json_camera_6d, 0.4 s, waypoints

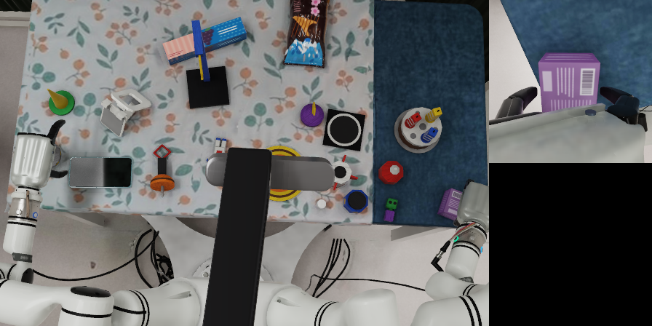R 517 100 1417, 0 19 98, 36 -92 17, 72, tips -3 57 131, -2 146 139, -12 91 82, -30 90 78, -49 95 76. L -412 -38 1351, 43 -25 87, 4 -95 -29, 105, tips 14 36 132, 14 156 141, 22 87 83, 39 88 76, 57 95 71. Camera 1449, 0 -20 -98
{"right": {"position": [0.517, 0.100, 1.417], "rotation": [-0.933, -0.353, 0.072, 0.360, -0.917, 0.173], "gripper": 0.072, "thumb": [-0.003, 0.057, 0.131], "index": [-0.002, 0.146, 0.139], "middle": [-0.012, 0.091, 0.082], "ring": [-0.030, 0.090, 0.078], "little": [-0.049, 0.095, 0.076]}, "left": {"position": [-0.412, -0.038, 1.351], "rotation": [-0.904, -0.157, 0.399, 0.036, -0.955, -0.295], "gripper": 0.105, "thumb": [0.014, 0.036, 0.132], "index": [0.014, 0.156, 0.141], "middle": [0.022, 0.087, 0.083], "ring": [0.039, 0.088, 0.076], "little": [0.057, 0.095, 0.071]}}

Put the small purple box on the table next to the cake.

{"right": {"position": [0.517, 0.103, 1.428], "rotation": [-0.933, -0.352, 0.072, 0.360, -0.917, 0.173], "gripper": 0.079, "thumb": [-0.003, 0.058, 0.131], "index": [-0.002, 0.145, 0.139], "middle": [-0.012, 0.091, 0.082], "ring": [-0.030, 0.090, 0.078], "little": [-0.049, 0.095, 0.076]}, "left": {"position": [-0.412, -0.038, 1.351], "rotation": [-0.904, -0.157, 0.399, 0.036, -0.955, -0.295], "gripper": 0.105, "thumb": [0.014, 0.036, 0.132], "index": [0.014, 0.156, 0.141], "middle": [0.022, 0.087, 0.083], "ring": [0.039, 0.088, 0.076], "little": [0.057, 0.095, 0.071]}}
